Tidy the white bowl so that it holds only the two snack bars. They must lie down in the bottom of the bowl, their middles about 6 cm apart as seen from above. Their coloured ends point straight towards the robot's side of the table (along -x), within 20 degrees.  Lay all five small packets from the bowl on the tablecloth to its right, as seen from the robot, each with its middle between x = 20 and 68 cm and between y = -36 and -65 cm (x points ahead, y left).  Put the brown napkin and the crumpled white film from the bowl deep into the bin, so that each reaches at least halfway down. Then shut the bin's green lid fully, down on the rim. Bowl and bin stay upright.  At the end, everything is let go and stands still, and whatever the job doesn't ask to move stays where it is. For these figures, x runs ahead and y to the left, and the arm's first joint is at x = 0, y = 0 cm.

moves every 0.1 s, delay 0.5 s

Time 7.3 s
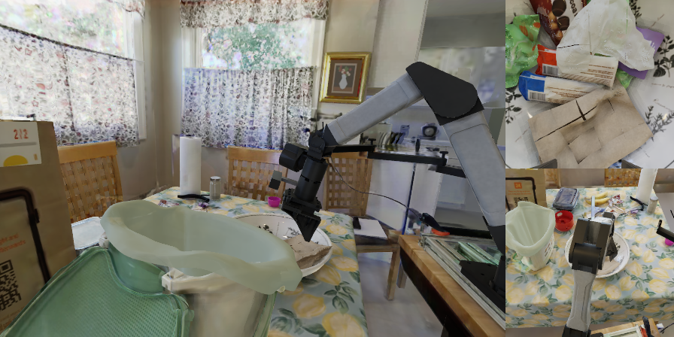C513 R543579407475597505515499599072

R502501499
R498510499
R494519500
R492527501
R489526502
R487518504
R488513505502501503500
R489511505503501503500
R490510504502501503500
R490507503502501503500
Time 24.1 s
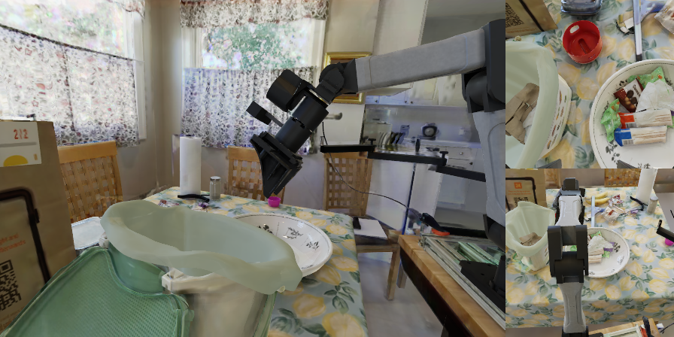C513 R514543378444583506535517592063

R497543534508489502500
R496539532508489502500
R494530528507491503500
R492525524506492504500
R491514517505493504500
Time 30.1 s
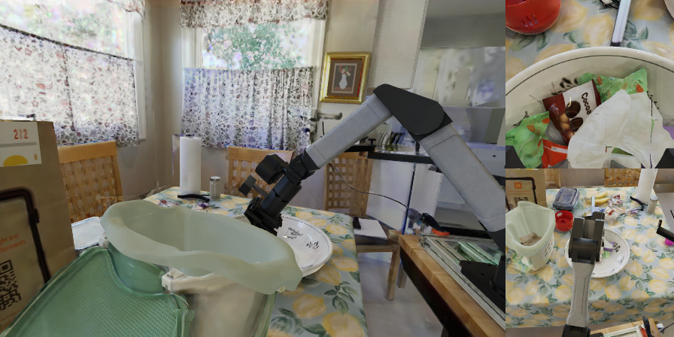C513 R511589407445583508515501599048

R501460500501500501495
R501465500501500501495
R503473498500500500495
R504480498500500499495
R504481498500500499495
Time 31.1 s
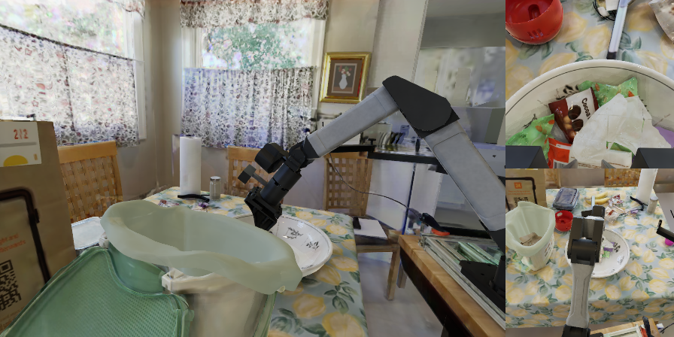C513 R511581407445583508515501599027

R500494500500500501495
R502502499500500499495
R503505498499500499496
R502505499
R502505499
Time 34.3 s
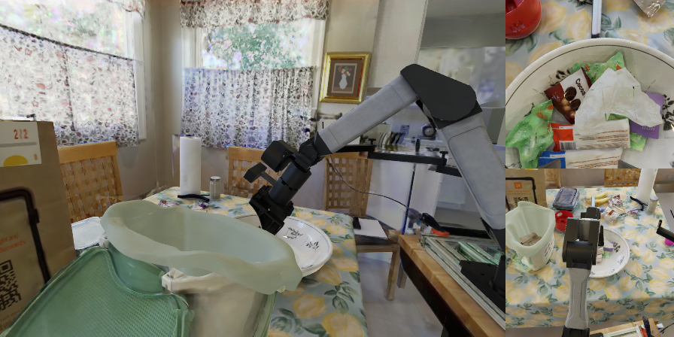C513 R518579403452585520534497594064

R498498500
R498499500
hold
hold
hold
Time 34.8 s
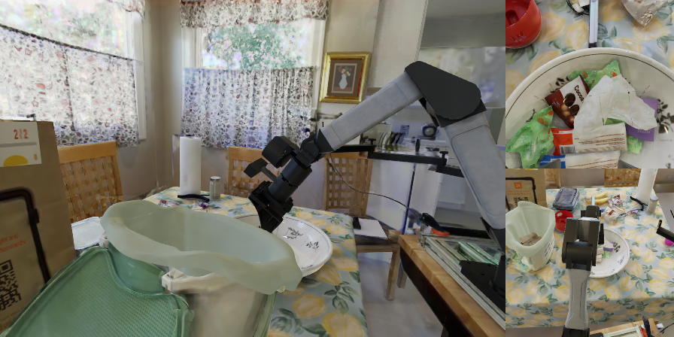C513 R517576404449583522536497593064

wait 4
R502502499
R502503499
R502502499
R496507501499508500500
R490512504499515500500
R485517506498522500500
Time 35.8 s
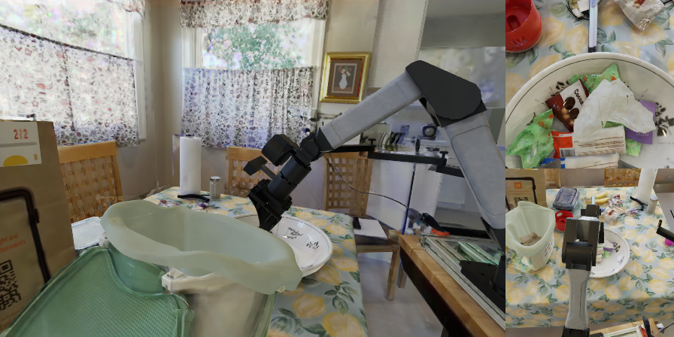C513 R516575405449583523536496593064

R484524508497526499500
R489532508496528498500
R493534508496528497500
R500529506497522496500
R503529504498516496500
R506528502498511496500
R506529502498509495500
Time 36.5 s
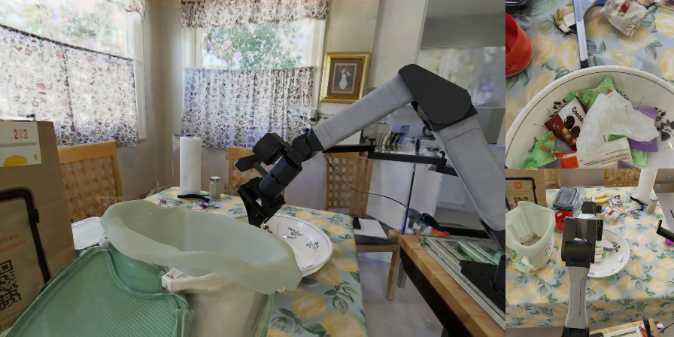C513 R508575406450581531551499586064

R506527502498506496500
R505526501499504496500
R505525501499503496500
R505526501499502496500
R504528501499502497500
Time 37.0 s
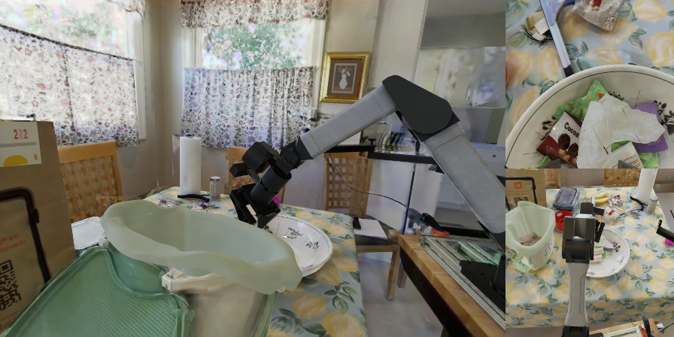C513 R505579408456581539568501574064

R504525501500502497500
R502520501
R502518501
R502518501
R502518502
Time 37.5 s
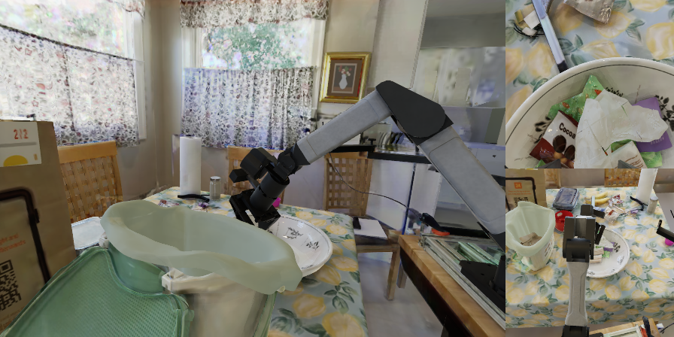C513 R506584408459582540571501571064

R502518502
R503516501
R503509501
R501502501
hold
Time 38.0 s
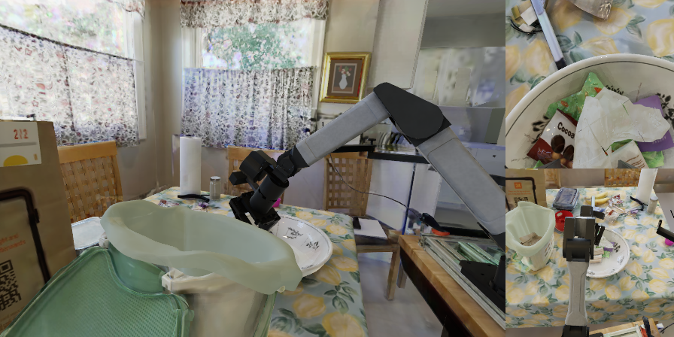C513 R506585408460582540571500571064

hold
R502500499
R502500499
R502501499
R502501499
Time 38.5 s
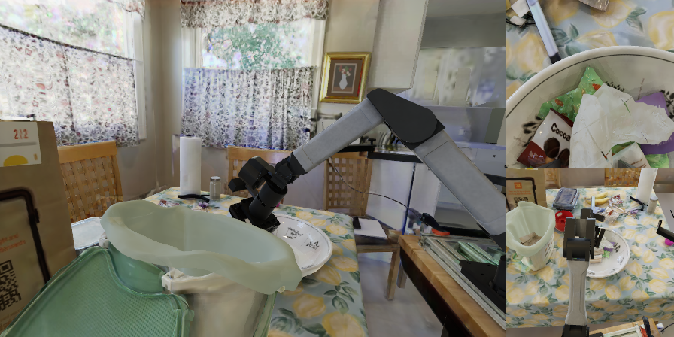C513 R506590409461583541572499570064

R502500499
R502500499
R502501499
R502501499
R502503499
R502502499499500500495
R501502500499500500495
R501501500499500500495
R500501500499500500495
R500501499499500500495
R500501500499500500495
R500501500499499500495
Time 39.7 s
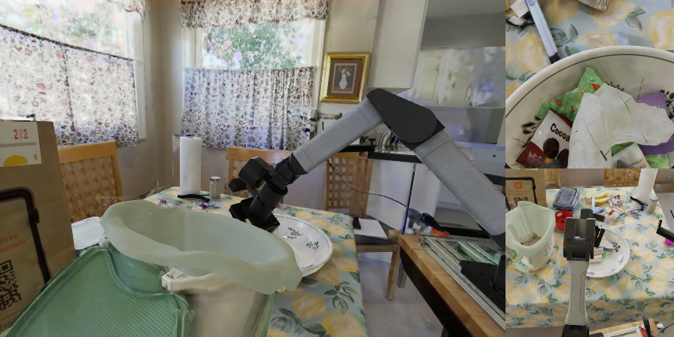C513 R506590409461583541572499570062

R500501500499499500495
R500501499499499500495
R500500499500499500495
R500501499500499500495
R500501499500499500495
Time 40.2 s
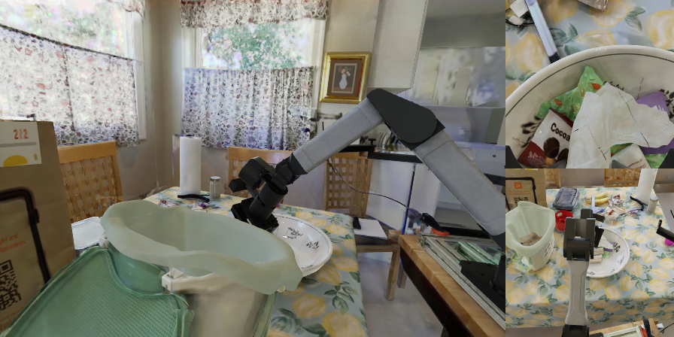C513 R506590409462583541572499569051

R500496500500499500495
R500491499500500500495
R500480500500500500495
R500470500500500500507
R500463500
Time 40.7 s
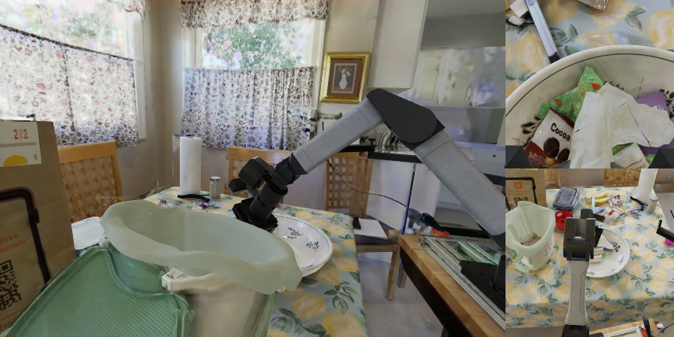C513 R506590409462583541572499569041

R497455501
R494454502502500503500
R492455504502500504500
R493462504502500504500
R494468503502500504500
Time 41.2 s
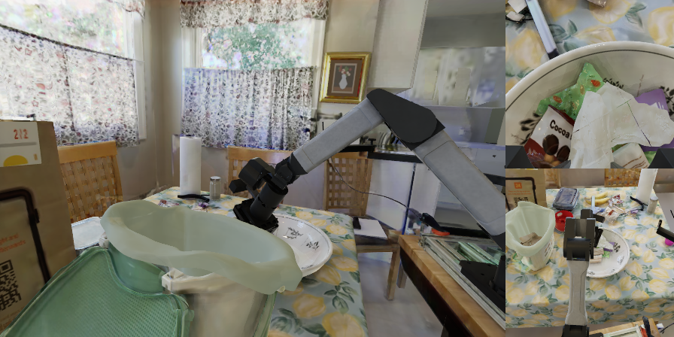C513 R507590408463584540572499570040

R495472502502500503500
R494472502502500504500
R494472503502500504500
R494472504502500504500
R493474504502500504500
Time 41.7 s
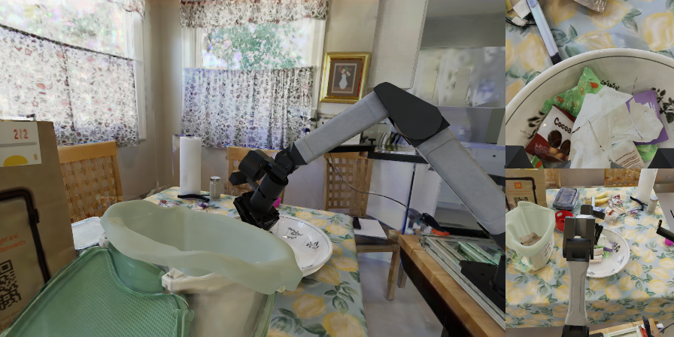C513 R508585408464585539572498570040

R494480503502500504500
R497491501
hold
R502507499
R502507499
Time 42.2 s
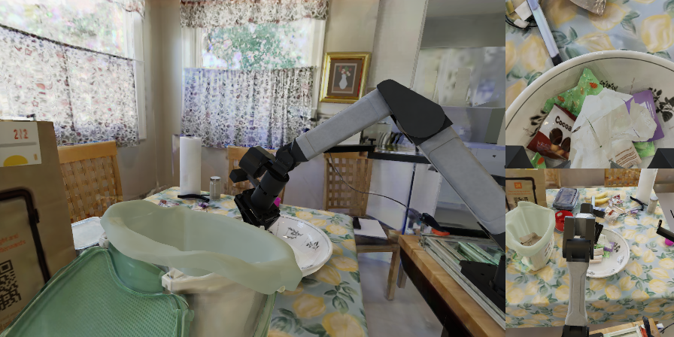C513 R508581408464584540572498570040

R502507499
R503507500
R502507500
R502507499
R502507499
R502507499
R502507499
R502507499
R502507499
R502506499
R502506499
R502506499
R502505500
R501503500
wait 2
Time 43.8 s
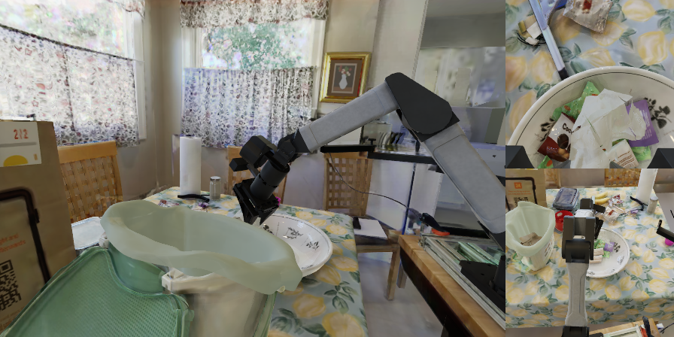C513 R506576409460582541572500570040

R499499500
R499487495500499502500
R499476490499498504500
R499456483499497507500
R496435476499496510500
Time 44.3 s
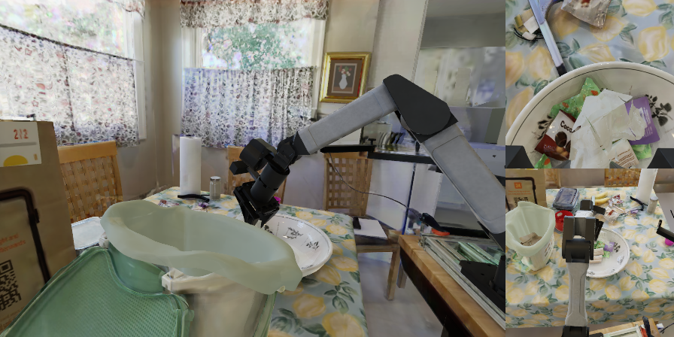C513 R507578408461583541572499570040

R493412469499495514500
R491400463498494517500
R495400457497494517500
R499406453495494515500
R501412449494493514500
R500412447494493514500
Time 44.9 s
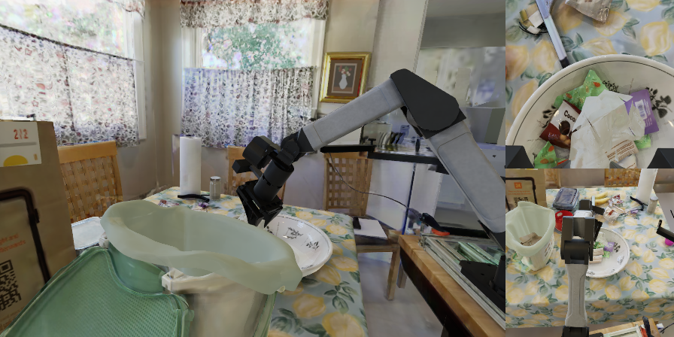C513 R508573404460583538570502571040

R497409444494492515500
R495407442493492516500
R495414440493492515500
R496422439492493513500
R496437438492493509500
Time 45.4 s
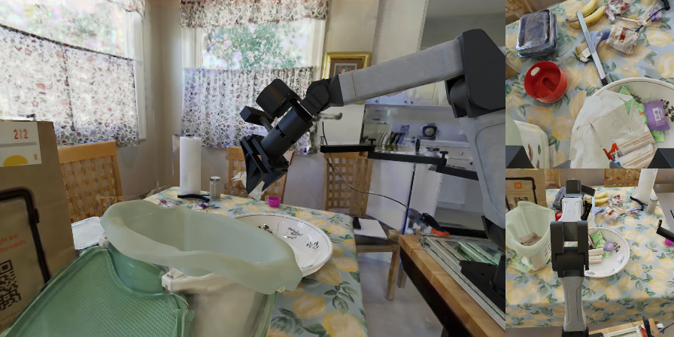C513 R504543389442575532562516577040

R494447437491493507500
R491465439491493503500
R488486442491494499500
R487511448492495493500
R487525453493495490500
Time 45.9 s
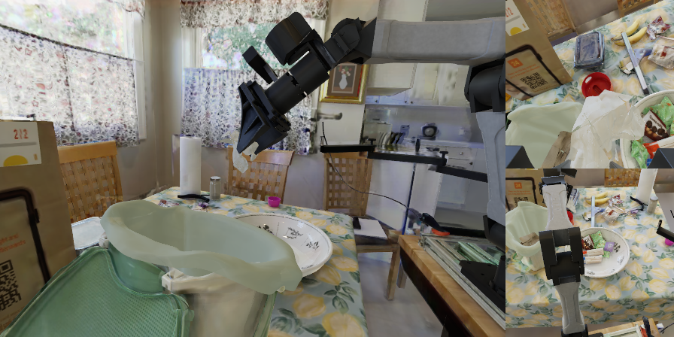C513 R498516368427565520549530582040

R488537462494496488500
R489543470495497488500
R493550483496499488500
R495553493497500488500
R496556500498501488500
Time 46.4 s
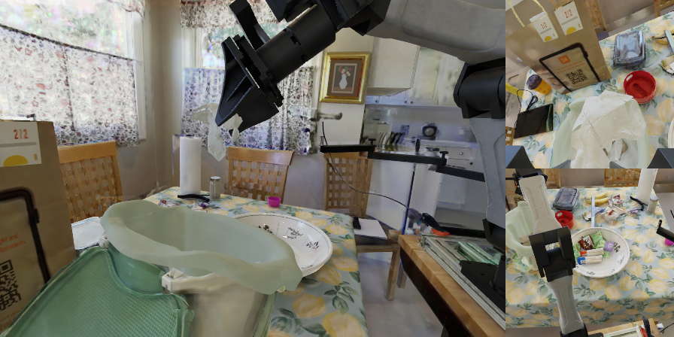C513 R490508344422563506538539584040

R495561502498501488500
R493563503498501489500
R492562502498500490500
R491554503499501493500
R491547504499501496500
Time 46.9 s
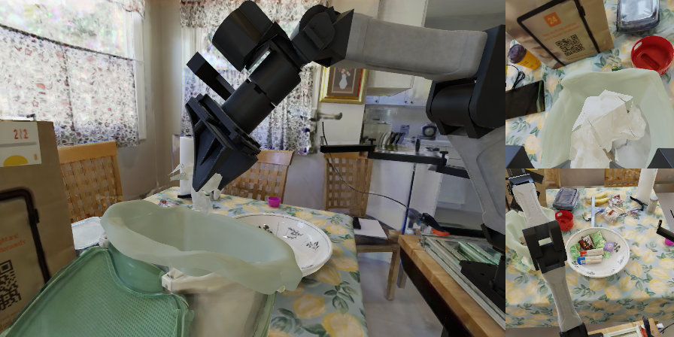C513 R486530336435576501542535584040

R492540503499501498500
R492536502499501499500
R491535502499500500500
R492536501499500500500
R493524501
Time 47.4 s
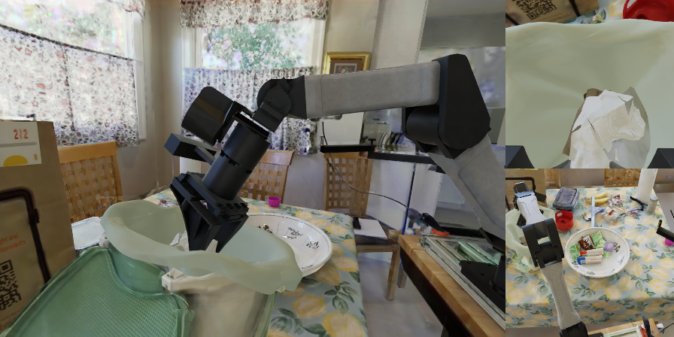C513 R486557336450587500548527584040

R493511502
R492499502499501503527
R491494502499501504527
R492494502499501503518
R492494501499501503500
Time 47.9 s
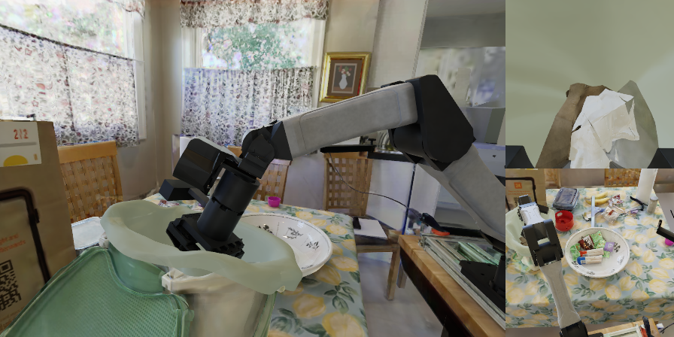C513 R486573336456590500549524584040

R493494501499500503500
R493495500
R494495500
R495495499
R496496499
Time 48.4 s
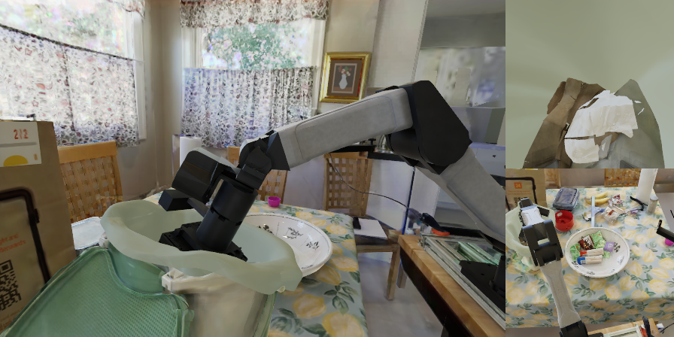C513 R486577337457590500550524583069

R498498499
hold
hold
hold
hold
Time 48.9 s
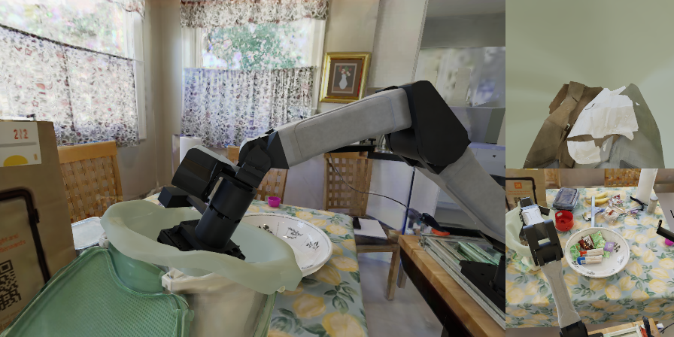C513 R484576337455589500549525583068

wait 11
R501481500500500502500
R501461500500500504500
R502440500500500506500
R503418499500500509500
R505394496500500514500
R508379494500501518500
R514376492500501519500
R519383489500501518500
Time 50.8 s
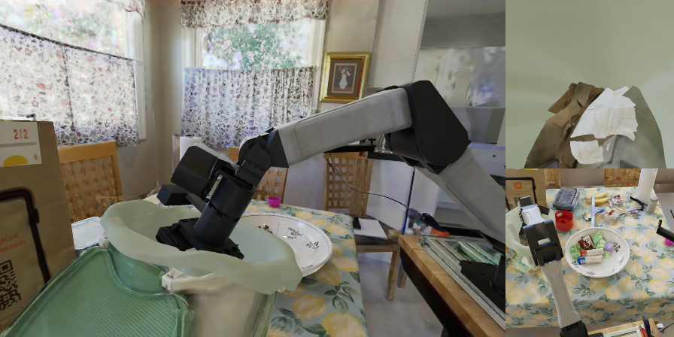C513 R484575337454589499549526583068

R521402484505498516500
R523419482509496515500
R523438481516492514505
R522449481521489514505
R519462482527486514505
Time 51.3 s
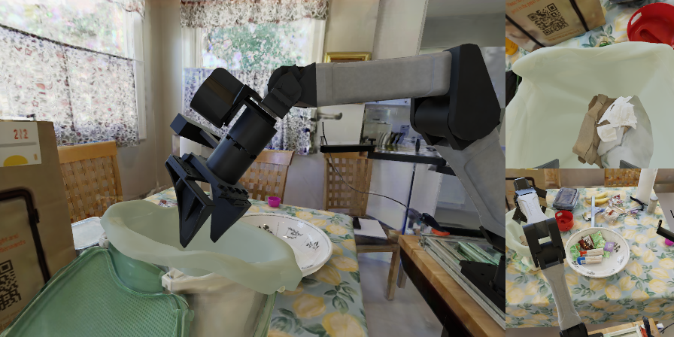C513 R484544336440580499544534583068

R514469483531485515500
R510476482535484516500
R508478482538483517500
R506480482541482517500
R504481482542481517500
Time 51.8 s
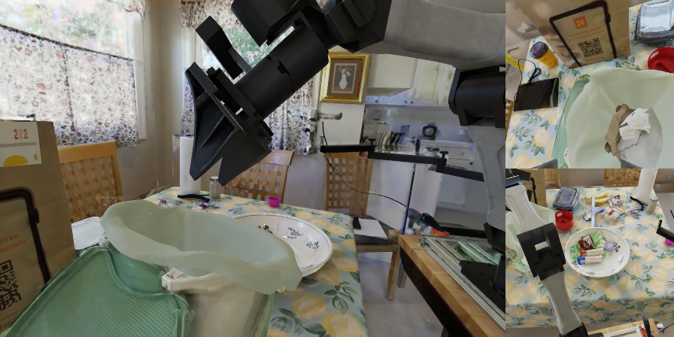C513 R489520325426568499528532591071

R502483483544481517500
R501486483545482517500
R501489483545483516500
R500492482545483515500
R498498482546485514500
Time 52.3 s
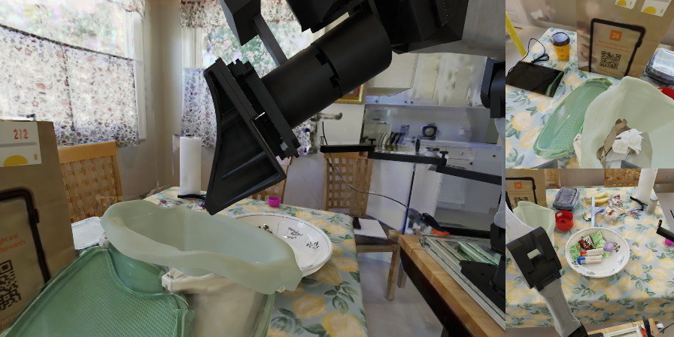C513 R493522313419559502502499600071

R497508482546486512500
R496522483547488509500
R497532483547489506500
R497535485546491505500
R497533485544492505500
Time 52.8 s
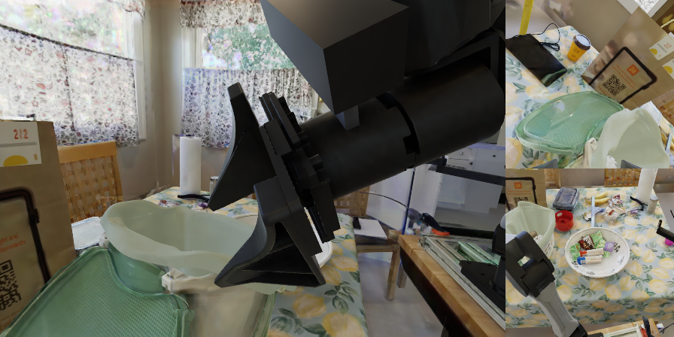C513 R495528300411545504475444579071

R497531486542493506500
R497531486540494506500
R497530486537496505500
R498529486535497505500
R498522484531499505500
